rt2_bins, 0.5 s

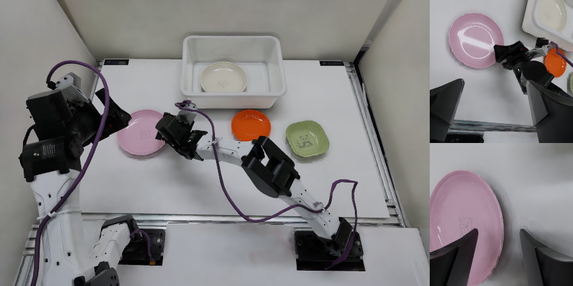R 387 224 33, 77 33 -55, 2 -87 -49, 59. L 262 320 296, 81 -6 -59, 23 -88 41, 87. Camera -98 45 877, 46 1 -89, 1 -100 0

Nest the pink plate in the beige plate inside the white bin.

0 132 133 146 136 121 126 83 128 128 128 128 128 128 1
